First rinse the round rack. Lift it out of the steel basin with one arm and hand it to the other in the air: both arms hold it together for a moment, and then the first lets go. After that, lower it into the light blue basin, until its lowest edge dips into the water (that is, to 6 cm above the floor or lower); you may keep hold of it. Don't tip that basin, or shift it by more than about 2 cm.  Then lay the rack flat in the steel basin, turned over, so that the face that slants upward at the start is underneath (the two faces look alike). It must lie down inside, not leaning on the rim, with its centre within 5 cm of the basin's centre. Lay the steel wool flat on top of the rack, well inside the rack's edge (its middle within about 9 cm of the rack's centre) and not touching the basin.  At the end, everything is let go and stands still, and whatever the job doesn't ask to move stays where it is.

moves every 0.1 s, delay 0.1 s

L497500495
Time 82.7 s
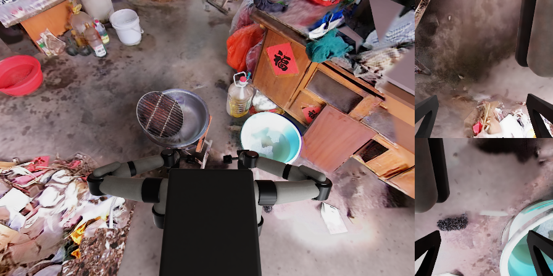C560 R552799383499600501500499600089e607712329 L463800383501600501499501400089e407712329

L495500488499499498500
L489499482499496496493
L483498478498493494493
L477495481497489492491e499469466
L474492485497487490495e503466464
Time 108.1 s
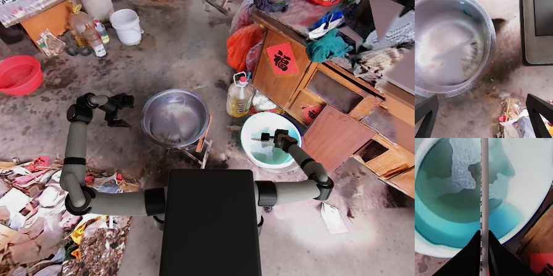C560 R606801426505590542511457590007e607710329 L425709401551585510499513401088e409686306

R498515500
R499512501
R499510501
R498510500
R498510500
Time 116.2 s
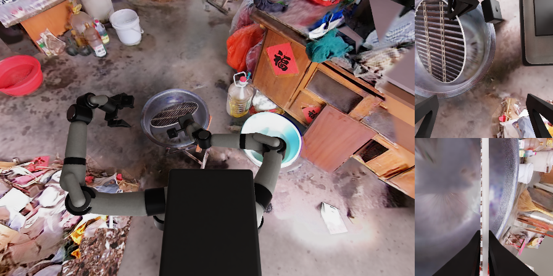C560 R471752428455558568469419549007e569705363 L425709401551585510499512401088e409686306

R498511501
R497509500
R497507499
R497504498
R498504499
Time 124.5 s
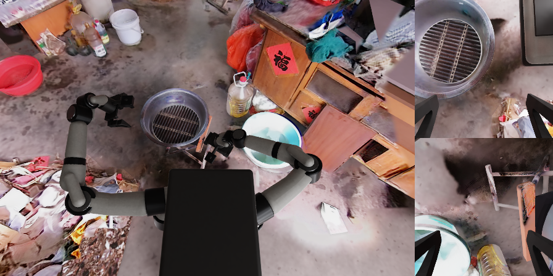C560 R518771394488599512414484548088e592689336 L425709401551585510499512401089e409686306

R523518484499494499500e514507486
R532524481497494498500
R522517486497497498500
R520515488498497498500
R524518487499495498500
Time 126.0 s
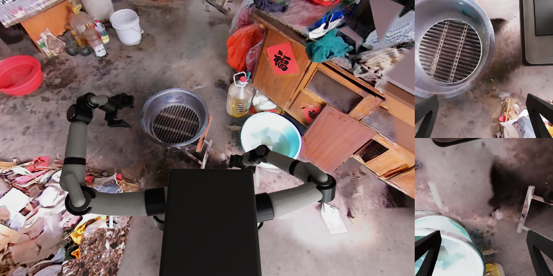C560 R551796377491599507402490518088e601693322 L425709401551585510499512401089e409686306

R520514488498498499500
R525518487499495498500
R533523483498495497500
R522516486498497498500
R520515488499497499500
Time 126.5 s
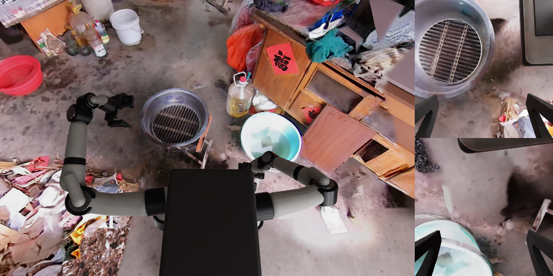C560 R561803372493600505401493511088e603695319 L425709401551585510499512401089e409686306

R524518486499495499500
R533524481497495497500
R521516486498497498500
R518515488498497499500
R523519487499496499500
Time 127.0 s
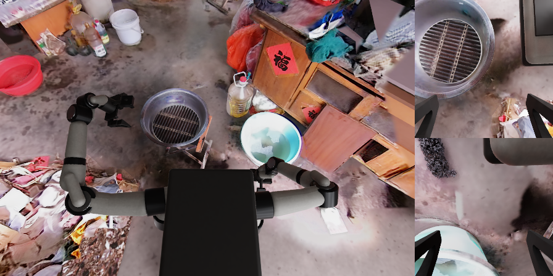C560 R571811367494600504400494501088e604697318 L425709401551585510499512401089e409686306

R531525482498495497500
R519517486498497498500
R516518490499498499500
R519524491500497499500
R525531485499496498500
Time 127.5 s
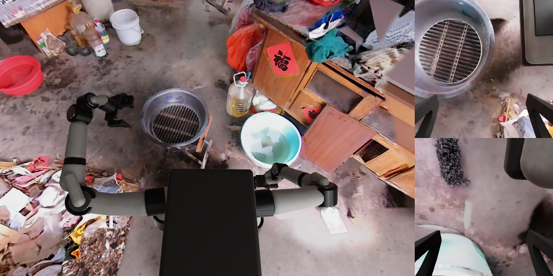C560 R583821362497600503400498493088e604700320 L425709401551585510499512401089e409686306

R513520488498498499500
R510520492499498499500
R513527493499497499500
R517532489499497499500
R510524488
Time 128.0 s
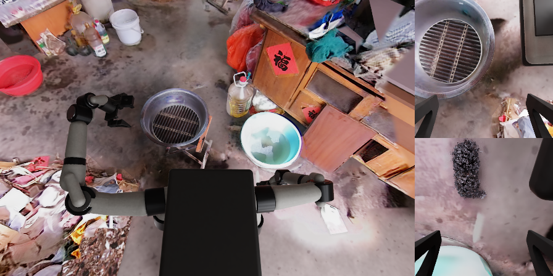C560 R591833358499600501401499487088e605706324 L425709401551585510499512401089e409686306

R507519491499499500500
R508518494500498499500
R509518494
R506515494499499500500
R505512495
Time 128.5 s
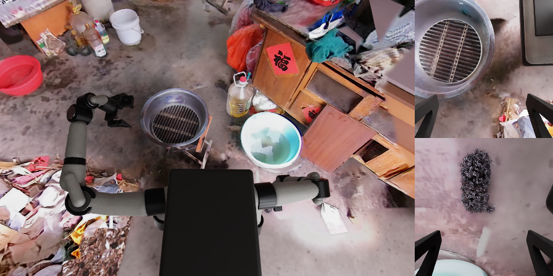C560 R595841355499600500401499484088e605711327 L425709401551585510499512401089e409686306

R504509497
R503507498500499499500
R502507498
R502506499
R503506498
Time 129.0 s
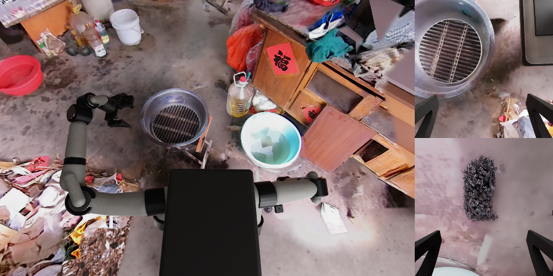C560 R597844354500600500401500483088e605714329 L425709401551585510499512401089e409686306

R503506499
R502505499
R501503500
hold
hold
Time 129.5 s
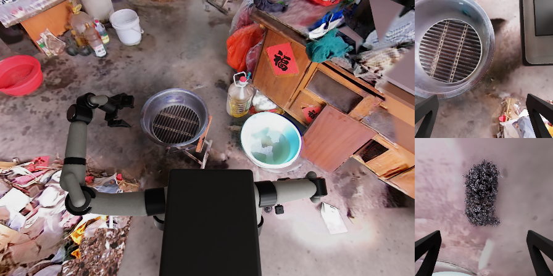C560 R598846353500600499402500483088e605715330 L425709401551585510499512401089e409686306

hold
hold
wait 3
R502514501500500499496
R503527501500501499500
R501536498500502500492
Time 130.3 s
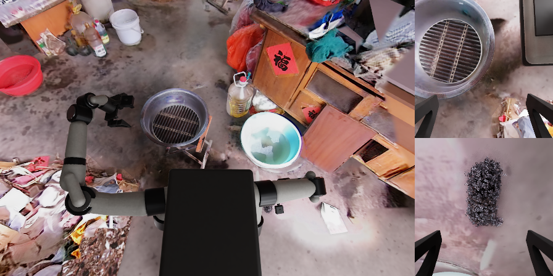C560 R599851354501600501401501483085e604719331 L425709401551585510499512401089e409686306

R499537496499502501493
R499532496
R497527497
R496522497
R497518497
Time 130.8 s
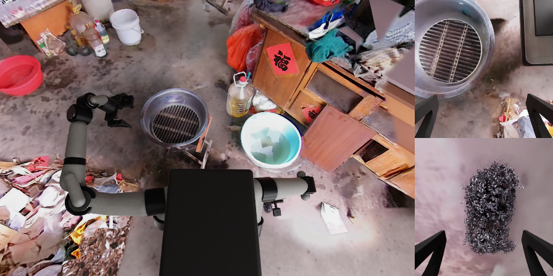C560 R600866354501600500401501485078e602732336 L425709401551585510499512401089e409686306

R497514497
R497509498
R497507499
R498507500
R499507500
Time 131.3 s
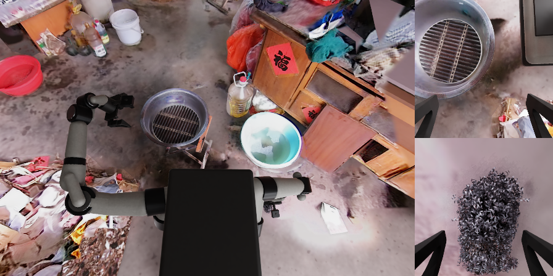C560 R600870353501600500401501486078e600737337 L425709401551585510499512401089e409686306

R498506499
R498505499
R498505499
R498506499
R498504499
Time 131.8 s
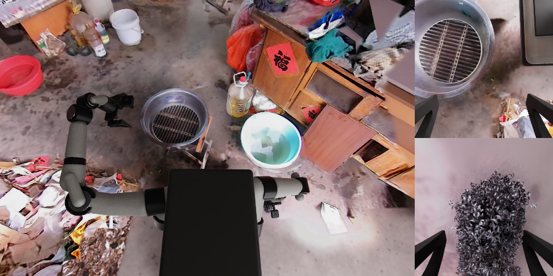C560 R600873353501600500401501486078e599740338 L425709401551585510499512401089e409686306

R498502500500500501495
R499500500500500501495
R499499500500500500492
R499500500500500500492
R500500500500500500492
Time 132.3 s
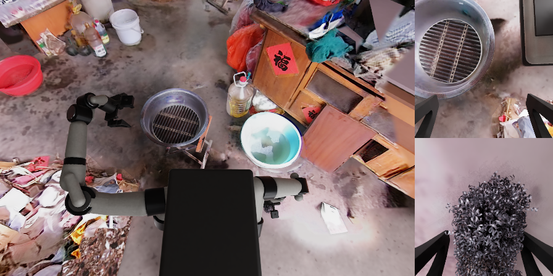C560 R600874353501600500401501486069e599741338 L425709401551585510499512401089e409686306

R499500499500500500492
R499500500500500500492
R499499499500500500492
R499499499500500500492
R500500499500500500492
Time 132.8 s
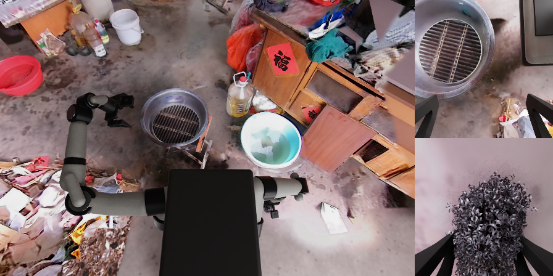C560 R600874353501600500401501486051e599741338 L425709401551585510499512401089e409686306

R501500499500500500492
R500499499500500500492
R499499499500500500492
R500499499500500500492
R501500499500500500492
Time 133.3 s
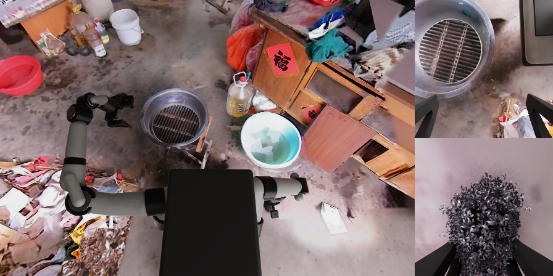C560 R600874353501600500401501486038e599741338 L425709401551585510499512401089e409686306

R501500499499500500492
R500499499499500500492
R499499499500500500495
R499499499500500500495
R500500499500500500506
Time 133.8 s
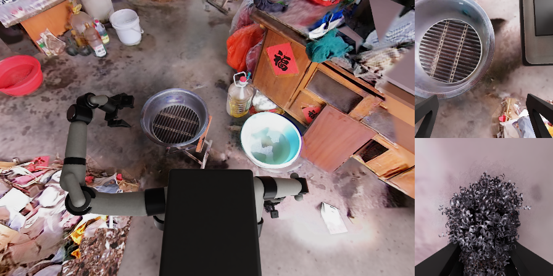C560 R600874353501600500401501486034e599741338 L425709401551585510499512401089e409686306

R501500498
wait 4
R500493499
R500487499
R501473500
R505461502
R505449504500502498500
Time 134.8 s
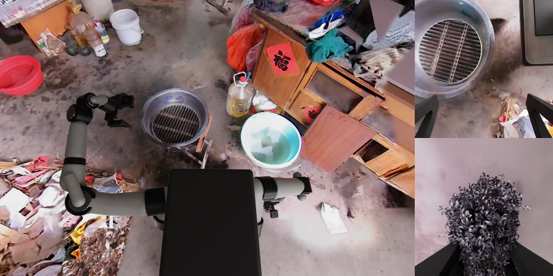C560 R597868353498600500401498485034e601734336 L425709401551585510499512401089e409686306

R503443506500503498500
R498440510501504498500
R495441512502505498500
R492442512502506498500
R491444512501506499500
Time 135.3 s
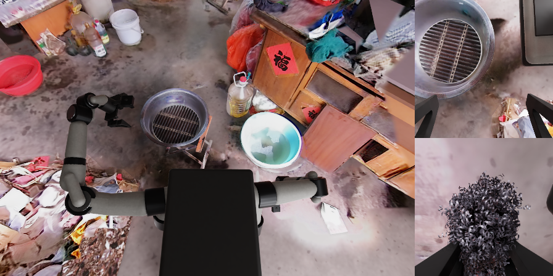C560 R592838356497600501400497492034e605711327 L425709401551585510499512401089e409686306

R484448515501507499500
R480452519501508499500
R470458523501508500500
R467461530503509500500
R463463528502509500500
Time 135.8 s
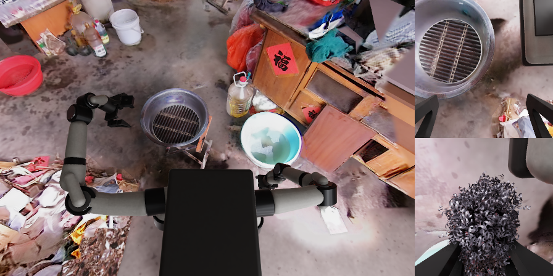C560 R579816366496600502400495507034e604698320 L425709401551585510499512401089e409686306

R462465526501508500500
R461465528501508501500
R460464528501508501500
R461465528501508500500
R460465528502508500500
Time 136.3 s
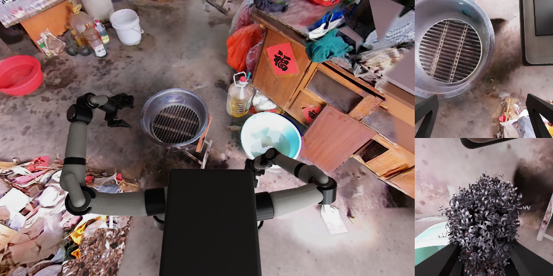C560 R562801378493600503403493523034e602694322 L425709401551585510499512401089e409686306

R459465527501508500500
R459465526501508500500
R459465527501507500500
R459465525501507501500
R459465526501508501500e489498521
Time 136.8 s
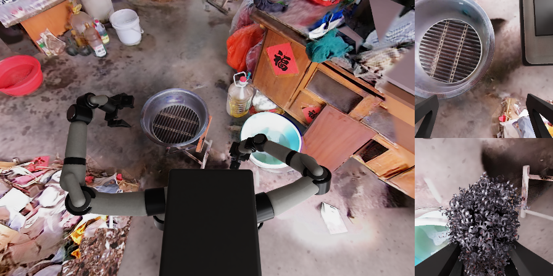C560 R539782393491599507409489539034e596692331 L425709401551585510499512401089e409686306

R460466526501509500500
R460467525500508500500
R460470522499508500500
R466473522501508500500
R469476520501506500500
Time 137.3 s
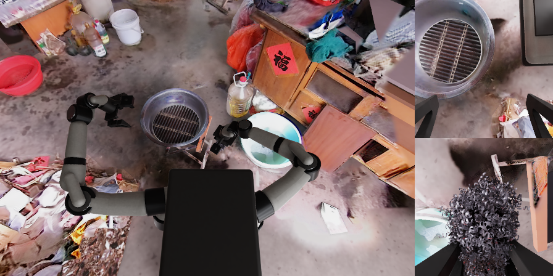C560 R520765407489599511417485554034e589691341 L425709401551585510499512401089e409686306

R473483516499505500500
R483490510500503500500
R481493509500504500500
R476495513499507500500
R468492517500507500500
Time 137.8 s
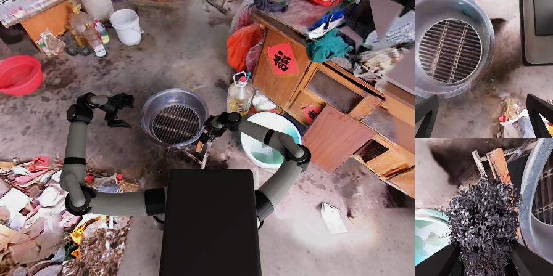C560 R510761414489599513422484561034e583690348 L425709401551585510499512401089e409686306

R477494509500503500500
R479499508499504500500
R476500514499507500500
R468499517499508501500
R475500507499503500500
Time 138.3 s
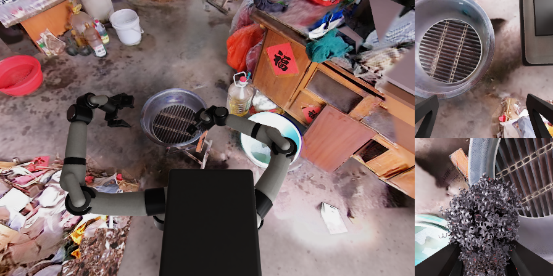C560 R498758422489598516431481569034e572692356 L425709401551585510499512401089e409686306

R477501508499504500500
R475501514499507500500
R468501517499508501500e468514517
R476501506499503500500e479511511
R477509505499503500500
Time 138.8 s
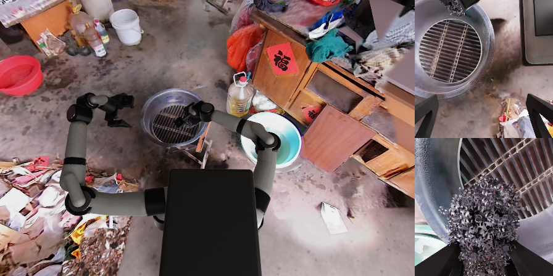C560 R483758429488598517439479576034e559697364 L425709401551585510499512401089e409686306

R477514510499505500500
R473515511499504500500
R471519505
R474525505
R477529504499501500500
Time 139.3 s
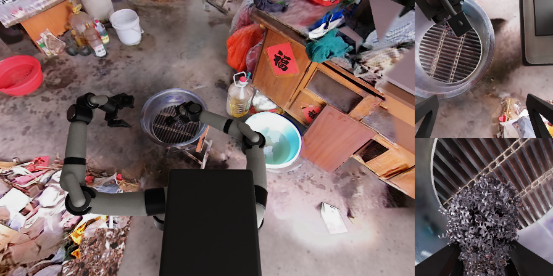C560 R473767435490598517443480580034e547704368 L425709401551585510499512401089e409686306

R479532504
R481531503
R486530502
R490520501
R493516500
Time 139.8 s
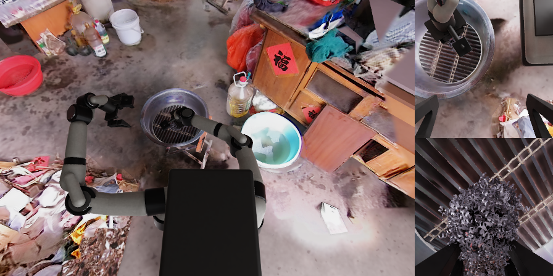C560 R466780437490598516445481581034e538712370 L425709401551585510499512401089e409686306

R495515500
R497516500
R498513501
R497510501
R497508500
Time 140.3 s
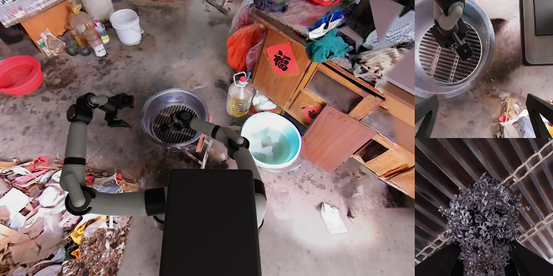C560 R465786437490598517445481581034e536716370 L425709401551585510499512401089e409686306

R498507500
R498506501
R498507501
R498507500
R498505499
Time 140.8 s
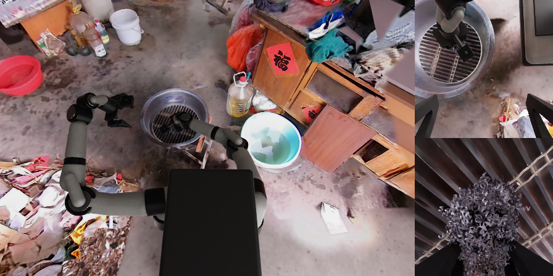C560 R465789437490598516445481581034e535717370 L425709401551585510499512401089e409686306

R499503500
hold
hold
hold
hold
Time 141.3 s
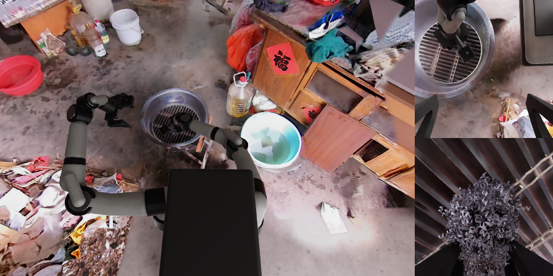C560 R464790437490598517445480581034e535718370 L425709401551585510499512401089e409686306

hold
hold
hold
R500500500501500500529
R499500500500499500529
R500499500500500500519
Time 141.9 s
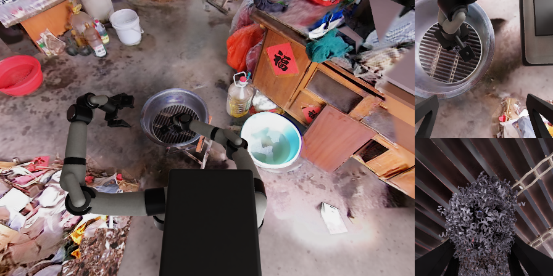C560 R464790437490598518444480580052e535718370 L425709401551585510499512401089e409686306

hold
hold
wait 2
R502491498
R502483495
R505466490
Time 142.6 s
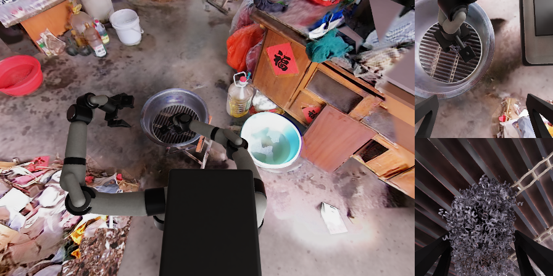C560 R464788436489598518444479580062e537715370 L425709401551585510499512401089e409686306

R509454486
R512448484
R513448482
R513449479
R514450478
